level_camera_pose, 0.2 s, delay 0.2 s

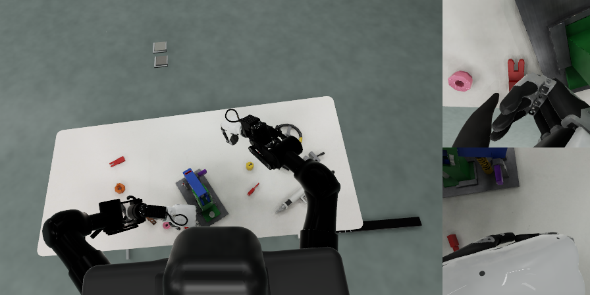R 4 1048 506, -38 90 -22, -41 5 91, 0, tips -36 136 215, -32 151 202, -40 120 159, -60 125 150, -80 130 142. L -153 1203 207, 3 95 -30, 99 0 13, 52, tips 36 109 226, 29 178 207, 41 123 159, 61 128 151, 82 135 145. Camera 1224, -1 91 41, 100 2 0
R501762377462590478459505591000t500500500i500500500m500500500r500500500l500500500 L462801302503595470599500513052t500500500i500500500m500500500r500500500l500500500

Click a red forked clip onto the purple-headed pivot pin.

L462804300504595469599500513026t500508498i502493501
